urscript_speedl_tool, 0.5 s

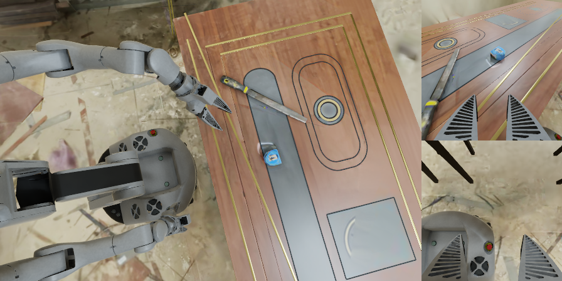R -140 1271 -172, 21 98 5, 25 0 -97, 119. L 47 922 223, 62 71 -34, -48 0 -88, 65. Base. Camera 1003, 0 99 15, 100 0 0

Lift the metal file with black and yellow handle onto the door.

speedl(in_tool([0.000, 0.000, 0.000, 0.00, 0.00, 0.00]), a=5) # right
rq_move(2) # right
speedl(in_tool([0.000, 0.000, 0.000, 0.00, 0.00, 0.00]), a=5) # left
rq_move(118) # left
set_base([0.033, 0.038, 0.000])
